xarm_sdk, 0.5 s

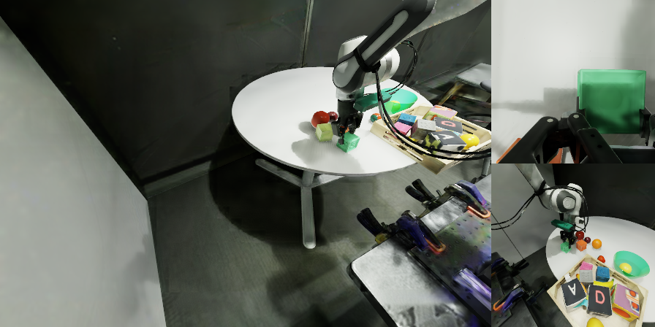R 546 -55 33, -28 -1 -96, -2 100 0, 48. Camera 153 539 556, 65 -25 -72, -43 -90 -7
arm.set_servo_cartesian([545.8, -55.1, 33.1, 179.9, -16.2, -178.6])
arm.set_gripper_position(466)

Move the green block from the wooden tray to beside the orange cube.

arm.set_servo_cartesian([547.6, -50.0, 31.8, 180.2, -15.4, -178.7])
arm.set_gripper_position(768)
